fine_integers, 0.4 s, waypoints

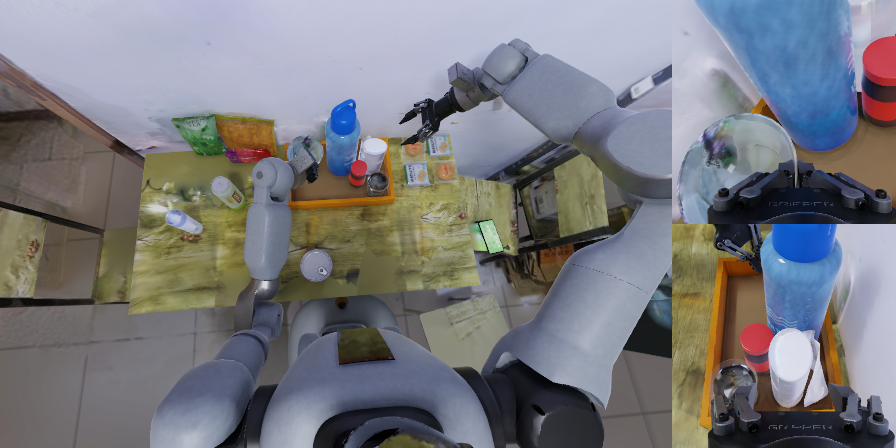R 613 -205 233, 5 57 -82, 100 -8 0, 69. L 598 58 104, 53 -34 -78, -78 -55 -29, 4. Camera 160 34 957, 25 -3 -97, -8 -100 1
61296,-20474,23330,-19495,-18084,-6208,6917,59799,5790,10428,25390,-14708,10294,402

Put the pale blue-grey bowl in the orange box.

61285,-20452,23328,-19505,-18075,-6200,6916,59544,5891,7471,25447,-14660,10124,0
